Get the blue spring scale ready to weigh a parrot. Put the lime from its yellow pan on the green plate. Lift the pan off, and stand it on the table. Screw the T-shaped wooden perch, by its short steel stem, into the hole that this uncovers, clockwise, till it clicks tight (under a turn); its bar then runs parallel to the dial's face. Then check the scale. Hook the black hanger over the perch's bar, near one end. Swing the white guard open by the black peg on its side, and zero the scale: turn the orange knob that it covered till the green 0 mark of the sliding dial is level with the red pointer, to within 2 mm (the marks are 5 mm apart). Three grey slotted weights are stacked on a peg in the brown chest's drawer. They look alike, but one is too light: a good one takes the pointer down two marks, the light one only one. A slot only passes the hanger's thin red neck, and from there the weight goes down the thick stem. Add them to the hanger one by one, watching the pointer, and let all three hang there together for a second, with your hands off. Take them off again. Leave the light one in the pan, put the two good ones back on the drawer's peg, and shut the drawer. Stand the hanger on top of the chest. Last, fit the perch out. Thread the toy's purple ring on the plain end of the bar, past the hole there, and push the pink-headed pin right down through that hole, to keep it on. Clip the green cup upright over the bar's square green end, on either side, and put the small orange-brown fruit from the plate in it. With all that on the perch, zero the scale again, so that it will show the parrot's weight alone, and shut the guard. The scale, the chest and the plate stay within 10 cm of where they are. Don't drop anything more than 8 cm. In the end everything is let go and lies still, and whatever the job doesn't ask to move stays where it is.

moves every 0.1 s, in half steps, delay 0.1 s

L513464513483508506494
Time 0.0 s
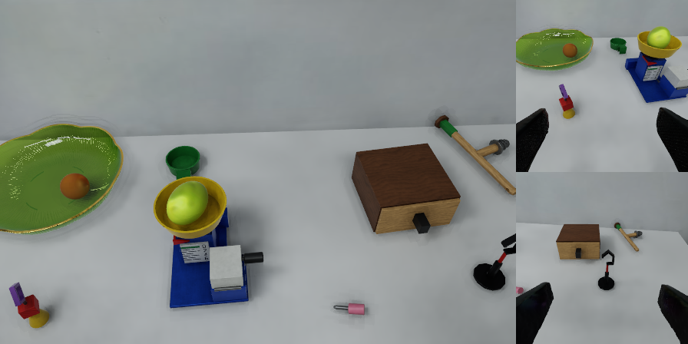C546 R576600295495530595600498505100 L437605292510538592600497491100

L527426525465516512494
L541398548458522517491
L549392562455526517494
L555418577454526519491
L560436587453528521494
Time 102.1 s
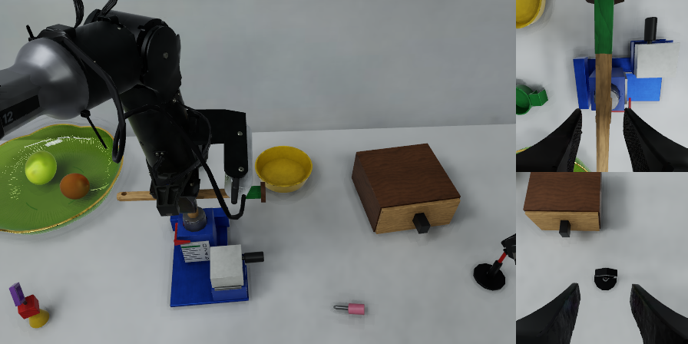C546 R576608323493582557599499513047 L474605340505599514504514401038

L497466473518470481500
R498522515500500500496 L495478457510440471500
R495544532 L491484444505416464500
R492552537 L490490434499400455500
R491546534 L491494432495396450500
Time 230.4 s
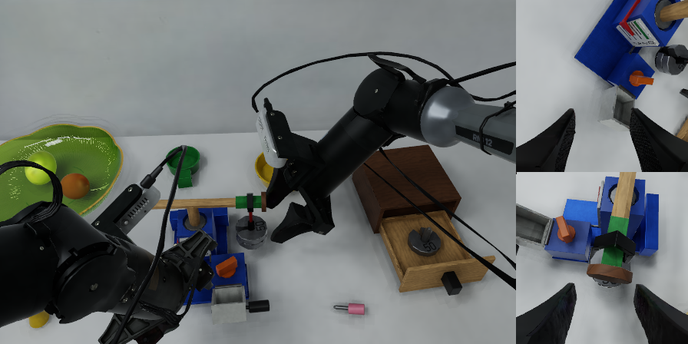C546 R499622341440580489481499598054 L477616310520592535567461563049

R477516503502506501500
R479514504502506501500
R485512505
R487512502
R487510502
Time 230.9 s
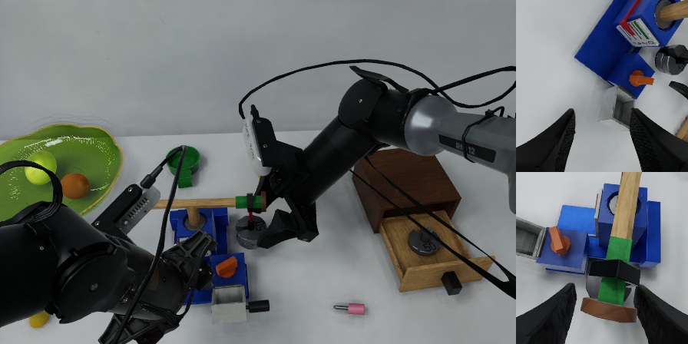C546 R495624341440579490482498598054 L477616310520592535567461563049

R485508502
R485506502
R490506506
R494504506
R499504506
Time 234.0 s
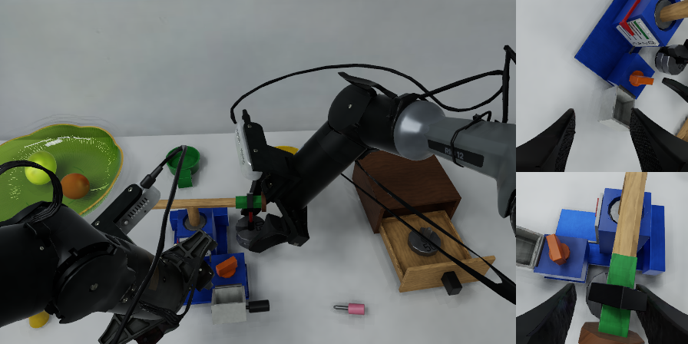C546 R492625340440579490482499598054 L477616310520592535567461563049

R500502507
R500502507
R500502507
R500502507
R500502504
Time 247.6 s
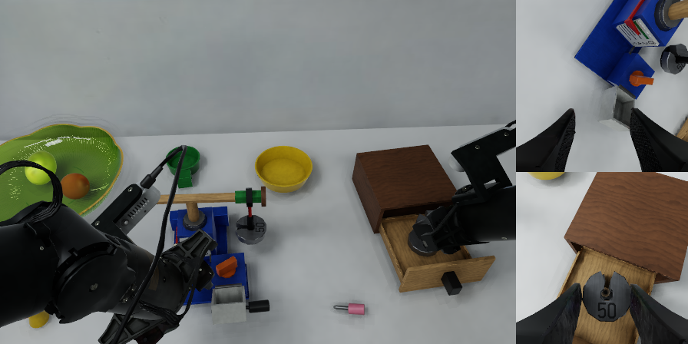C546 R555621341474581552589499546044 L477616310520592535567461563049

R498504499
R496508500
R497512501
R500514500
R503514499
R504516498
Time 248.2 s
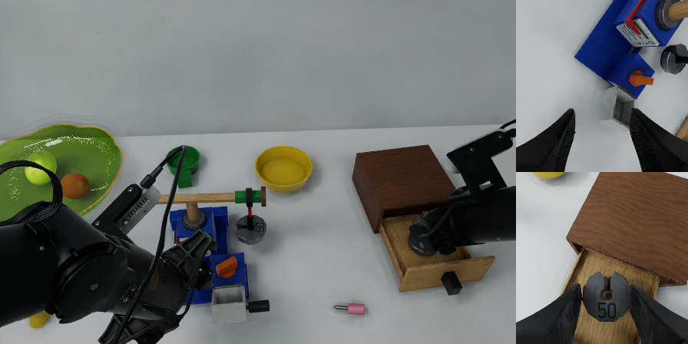C546 R554623342473581552588499548044 L477616310520592535567461563049

R503520495
R504526493
R505526491
R503526490
R503524490
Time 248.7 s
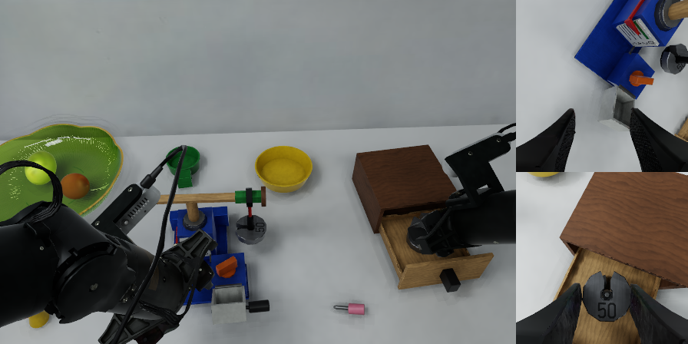C546 R554625342473581553588499547044 L477616310520592535567461563049

R503522490
R503518490
R503512490
R503510490
R502510489
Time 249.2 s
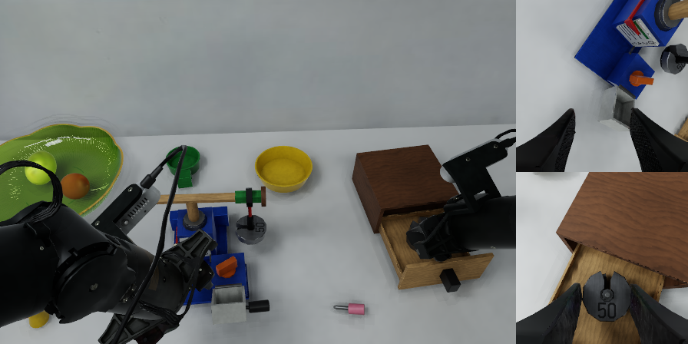C546 R554627342473581553588499547044 L477616310520592535567461563049

R502510489
R503508490
R503508490
R503508490
R502508489
R502510489
R502508489
R503508490
R503508490
R502508489
R502508489
R503508490
R503508490
R503508490
R502508489
R502510489
R502508489
R503508490
R503508490
R502508489
R502508489
R502508489497500501514
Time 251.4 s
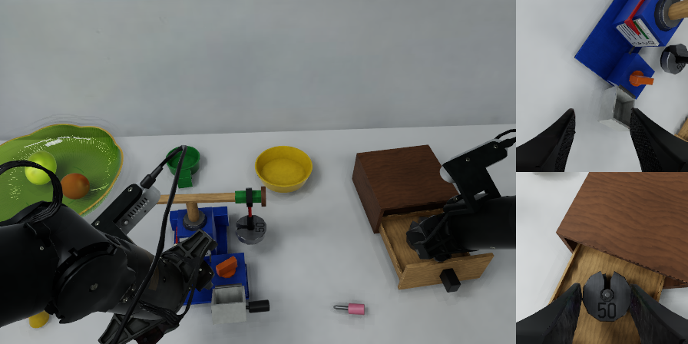C546 R554627342473581553588499547044 L477616310520592535567461563049

R503508490497500501512
R502510489496500500508
R503510490
R503510490
R503508490
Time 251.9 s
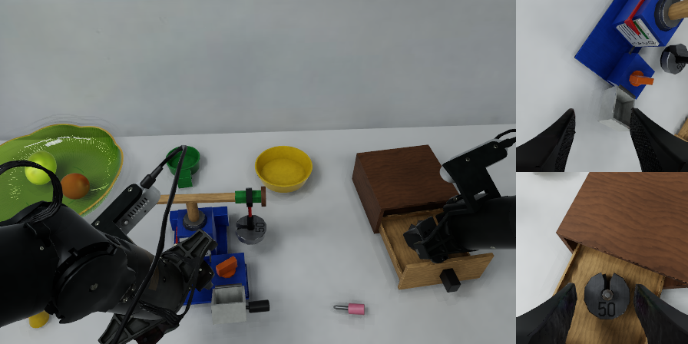C546 R554627342473581553588499547054 L477616310520592535567461563049

R499466490
R499462490
R497420493498498499500
R456424492498474496500
R417432490496456495500
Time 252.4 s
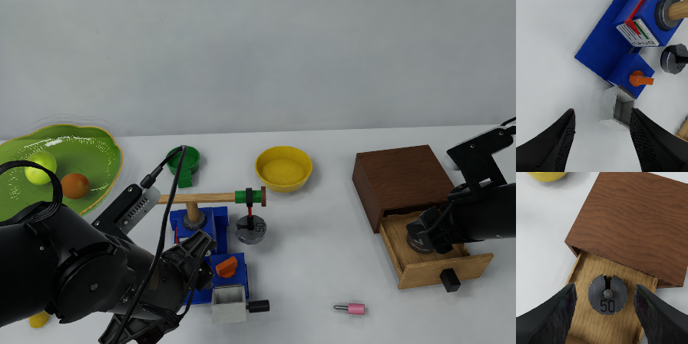C546 R553620342473581552588499548054 L477616310520592535567461563049

R388460489496438495500
R374478486495432497500
R374500488498430503500
R374512488500428507500
R376524489504430516500
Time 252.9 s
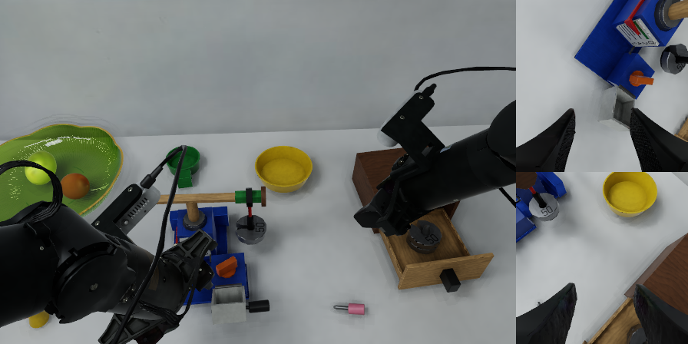C546 R530612342455582535560499580054 L477616310520592535567461563049

R375530491507432523500
R377536492510434527500
R378536490512434530500
R417522490507456523500
R457506491505476515500
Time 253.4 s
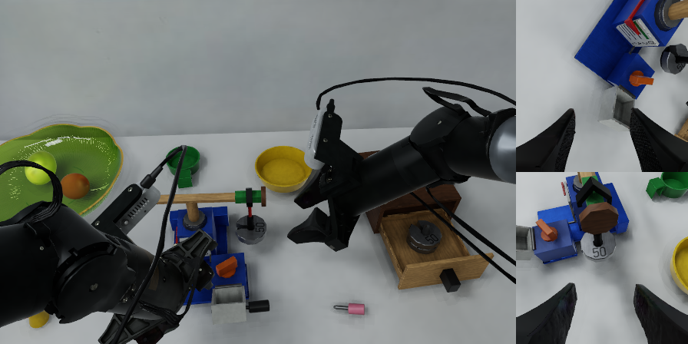C546 R506620341432572513518499598054 L477616310520592535567461563049

R487496495500492507500
R496494495
R498496496
R499498495
R499498495
R499498495
R499498495
R499498495
R500498496
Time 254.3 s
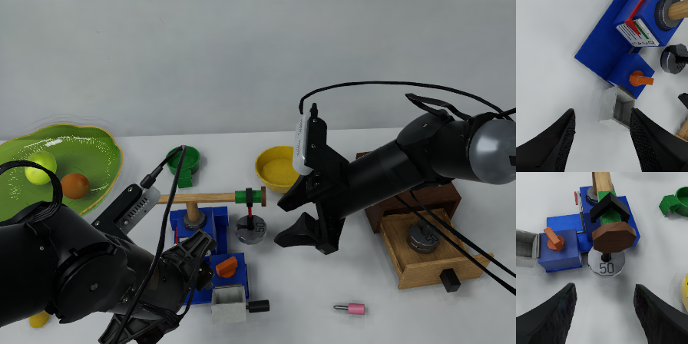C546 R503620341429569510512498599054 L477616310520592535567461563049

hold
hold
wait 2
R486512503
R473520507500498500500
R471520506
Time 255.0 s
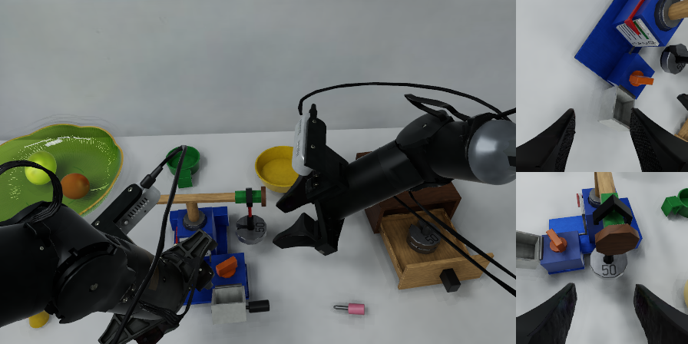C546 R502621340428569509511499599054 L477616310520592535567461563049

R470516508
R472512509
R473512510503500499500
R476510509
R482508508
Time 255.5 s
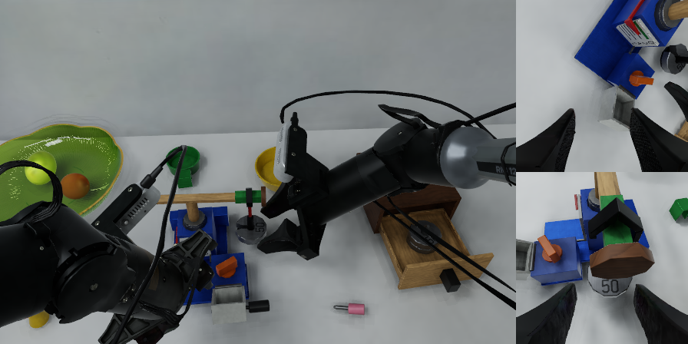C546 R496625341428569507509499600054 L477616310520592535567461563049

R482504508
R482502508
R480502507
R481502505
R487502506
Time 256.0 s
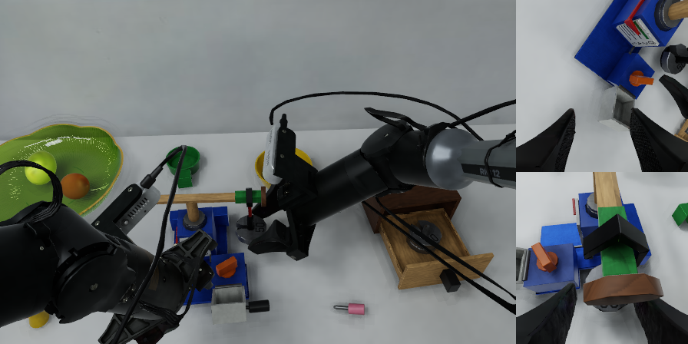C546 R493625341428569507508499600054 L477616310520592535567461563049

R492502505
R495500504
R497500505
R497500505
R495500504
R497500505
R497500505
R497500505
R497500505
R495500504
R496500502
hold
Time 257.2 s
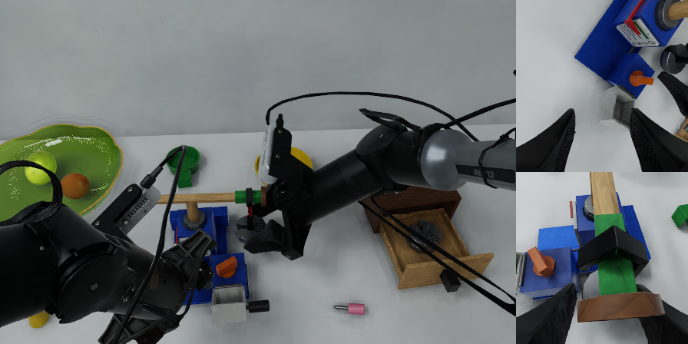C546 R492626342428569508509499600054 L477616310520592535567461563049

hold
hold
R499500502500500500495
R499500502500500500495
R499500502500500500492
R500500500500500500492
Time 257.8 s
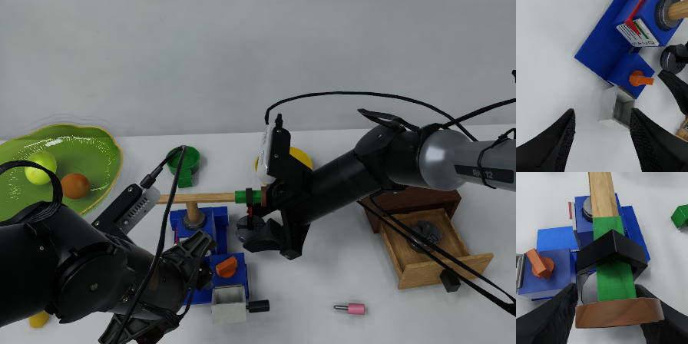C546 R492626342428569508509499600050 L477616310520592535567461563049

R500500500500500500492
R500500500500498500492
R500500500500498500492
R500500500500500500495
R501500498500500500495
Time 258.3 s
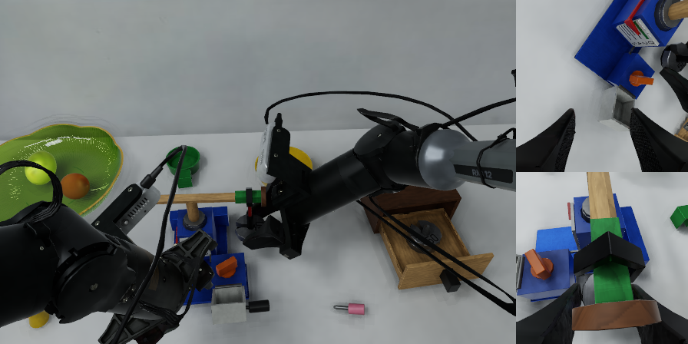C546 R492626342428569508509498600044 L477616310520592535567461563049

R501490498500500500506
R502476497
R502466497
R502456497
R500450496
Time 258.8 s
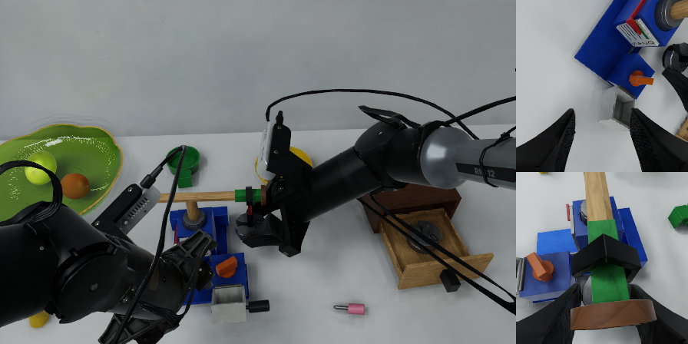C546 R492624342428569508511500599044 L477616310520592535567461563049

R501450494
R503452495
R503454495
R505466496
R504478498
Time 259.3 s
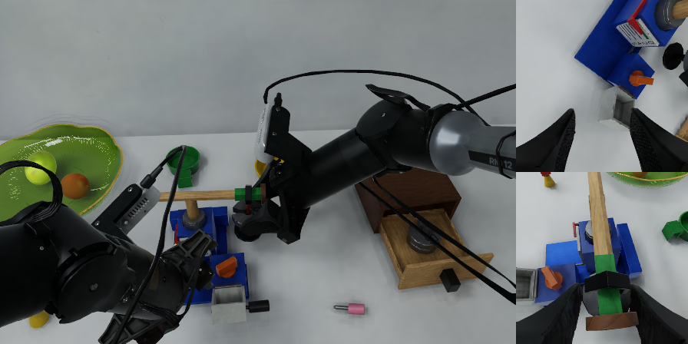C546 R491617342428569508511500599044 L477616310520592535567461563049

R505486499
R505488499
R505488499
R505488499
R505488499
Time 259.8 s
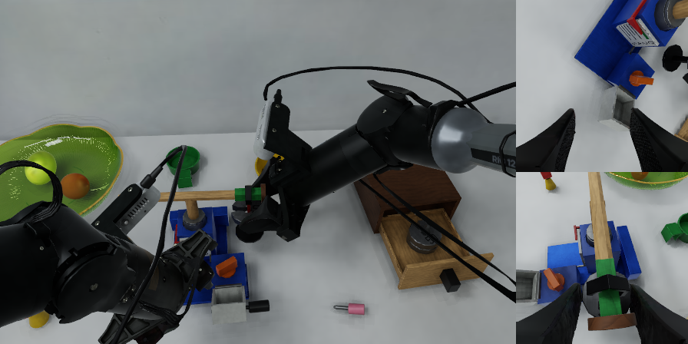C546 R491616342428569508511500599044 L477616310520592535567461563049

R504490500
R503492502
R503496502
hold
hold
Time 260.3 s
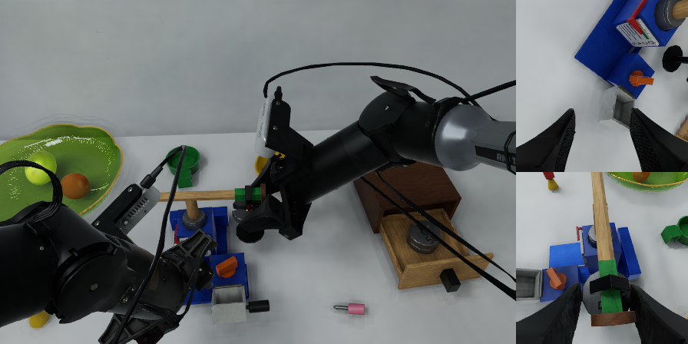C546 R492614341428569508510499600044 L477616310520592535567461563049

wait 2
R506498501
R510498499
R514500499
R516504496
R513508494
R509508493
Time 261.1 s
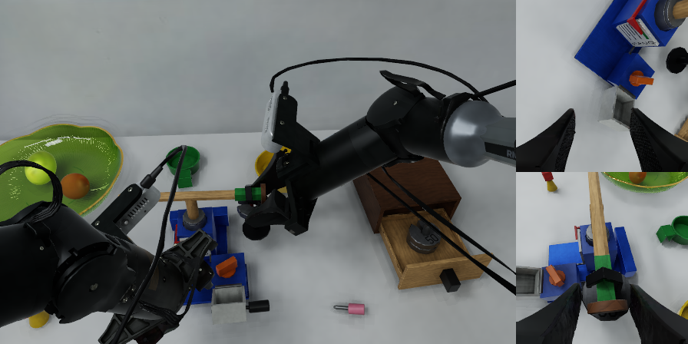C546 R493613342427568509510498599044 L477616310520592535567461563049

R505508496
R503508495
R503508495
R503508495
R502506497
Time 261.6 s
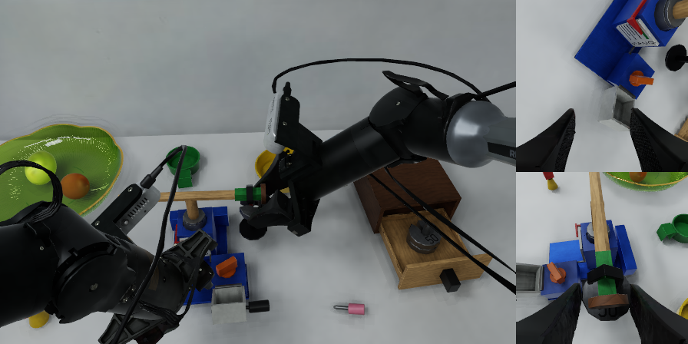C546 R494613342428568509510498599044 L477616310520592535567461563049

R502506497
R502506497
R502506497
R502506497
R501504498
R499504497
hold
R499504497
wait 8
R512500500
R526500499
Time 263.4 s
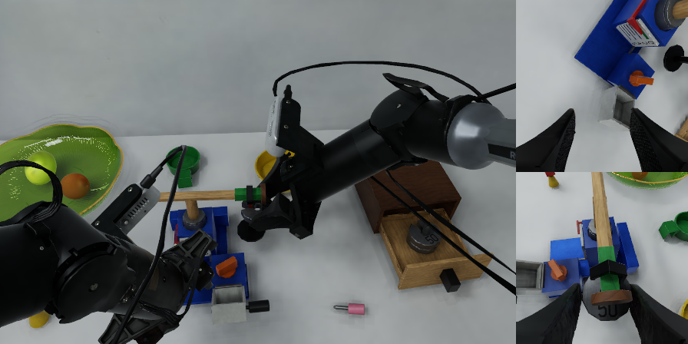C546 R495614341428569508510499600044 L477616310520592535567461563049

R545500506499504497500
R557498513500508496500
R552496557498528487500
R548498596496546479500
R532506631493560477500
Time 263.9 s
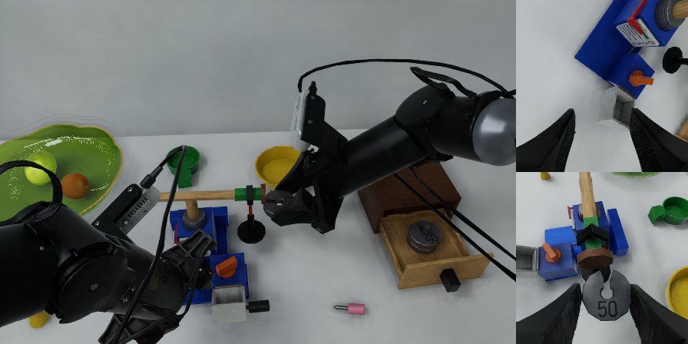C546 R502614345431571512517500599044 L477616310520592535567461563049

R523520649493568477500
R510534652491568480500
R498542648491566483500
R493530598497544489500
R496516549500524493500
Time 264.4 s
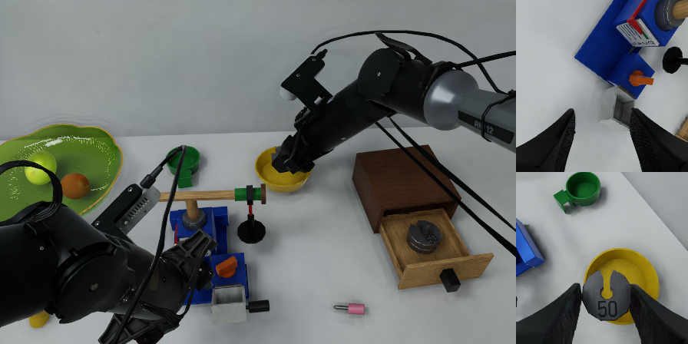C546 R505619373451581533556501583044 L477616310520592535567461563049

R499506518502508497500
R496498511
R497498510
R495500509
R496500507
R496500507
R497500510
R498500508
R496500507
R496500507
R496500507
R496500507
R498500508
R496500507
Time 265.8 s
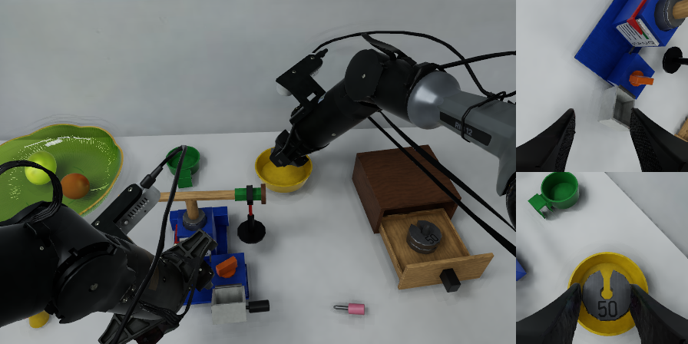C546 R505620376455582535562501579044 L477616310520592535567461563049

R498498508
R499498506
R499498506
R499500506
R499500506
R499498506
R499498506
R499498506
R499498506
R499498506
R500512504
R500526504
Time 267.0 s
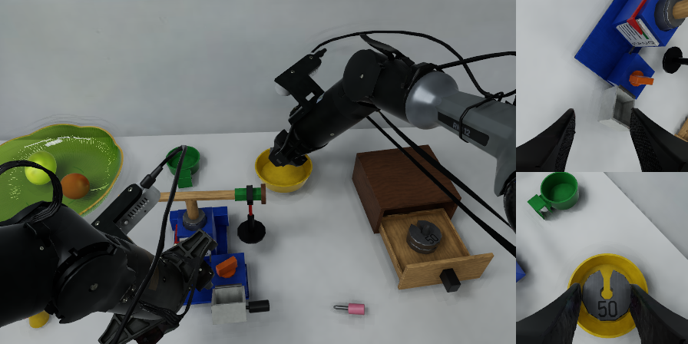C546 R505620376455582535562500579044 L477616310520592535567461563049

R500540504
R502548501
R500550500
R498548499
R497532501
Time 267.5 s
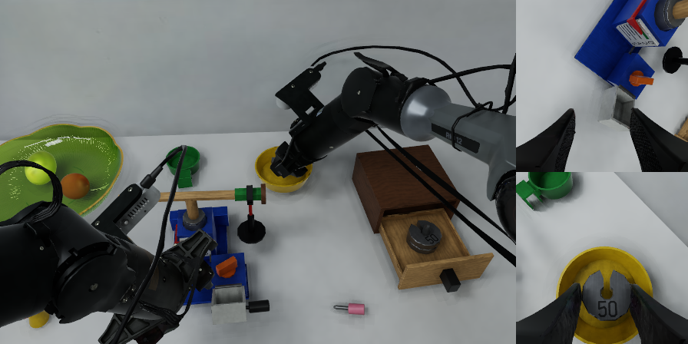C546 R505627377456582536562499579044 L477616310520592535567461563049

R497518501
R498508499502500501514
R498504499502500501508
R498504499
hold
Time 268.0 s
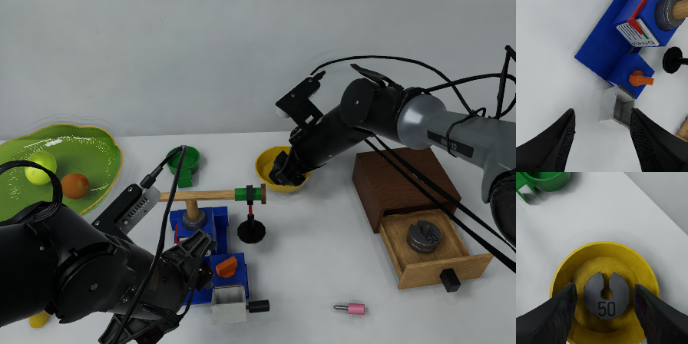C546 R505630377456582536562499579053 L477616310520592535567461563049

hold
hold
R510460487500502500500
R523420474498504499500
R540414456495514497500
R555430447491522495500
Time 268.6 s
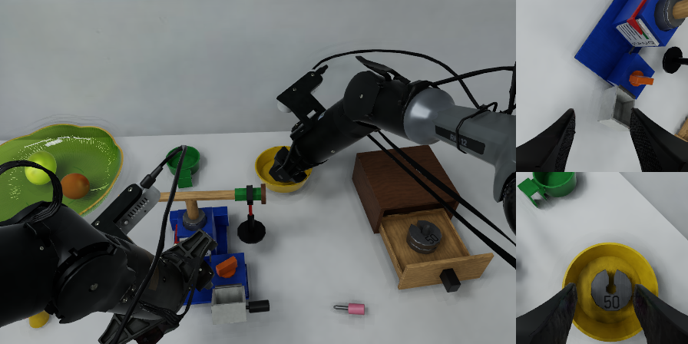C546 R506624374456582536563499578052 L477616310520592535567461563049

R566456439488528493500
R551482458490520494500
R551484458492522493495
R556480452492526493495
R565474441492532493494
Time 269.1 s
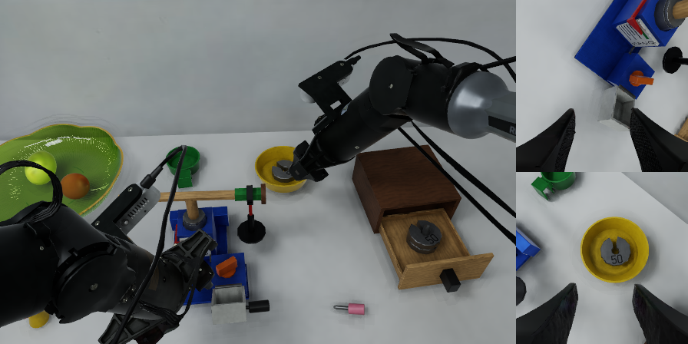C546 R515615364464586537573502568051 L477616310520592535567461563049

R547478460496524495495
R547480460497522493493
R549482452495524492495
R559480440494528494500
R543484456496522495500
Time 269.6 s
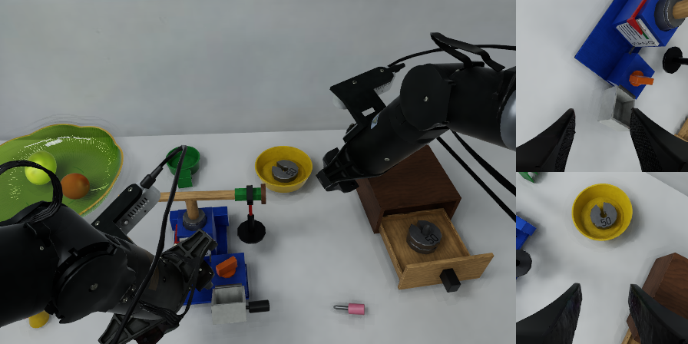C546 R525611353474588539584501554044 L477616310520592535567461563049

R545492452494520494495
R552496445492520493495
R561498432490524494500
R546498450491518495500
R547504451491518495495
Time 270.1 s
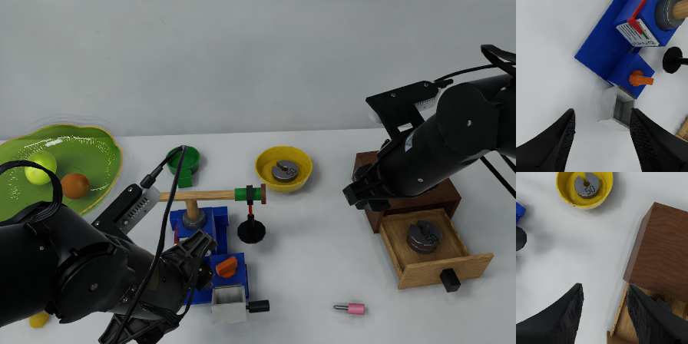C546 R534609342481591538591502541041 L477616310520592535567461563049

R555508447491518495495
R567512435490522494500
R554510453491518495500
R554512453491518495500
R557514448490518494500
